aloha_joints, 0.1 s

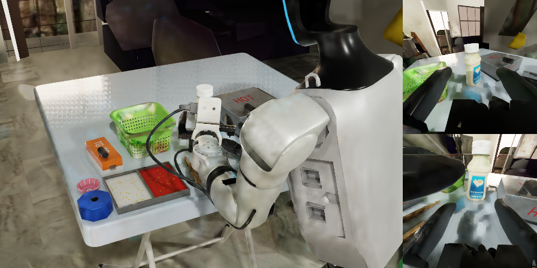R joints 0 -2 -3 -7 1 -1 2, 310 -165 37, 99 1 -14, 1 -100 2, 78. L joints -39 -8 -18 28 5 -10 -16, 349 -113 99, 66 -75 1, -75 -66 -9, 77. Camera -261 594 571, 58 -66 -48, -75 -66 0
[-0.674, -0.133, -0.322, 0.497, 0.085, -0.169, -0.277, 0.99, -0.007, -0.035, -0.056, -0.124, 0.025, -0.011, 0.037, 1.00]

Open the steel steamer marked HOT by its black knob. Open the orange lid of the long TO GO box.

[-0.647, -0.114, -0.307, 0.418, 0.077, -0.092, -0.282, 0.84, 0.011, -0.012, -0.040, -0.244, 0.009, 0.097, -0.009, 0.50]
